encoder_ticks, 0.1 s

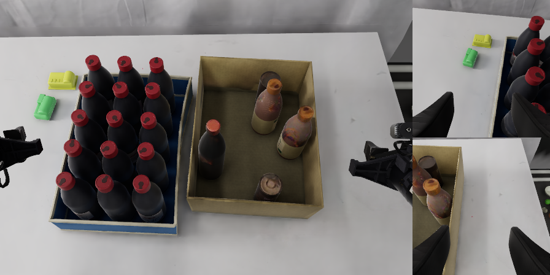R joints -3 51 -54 0 50 0, 256 -315 305, 77 -5 -64, -7 -100 0, 53. L joints 11 59 -57 -4 45 4, 295 336 302, 75 10 -65, 13 -99 -1, 54. Camera -3 0 865, 46 -2 -89, -2 -100 1
2012,2624,1434,2051,2616,2045,53,2178,2720,1404,2002,2557,2093,54

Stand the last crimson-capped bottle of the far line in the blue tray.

done
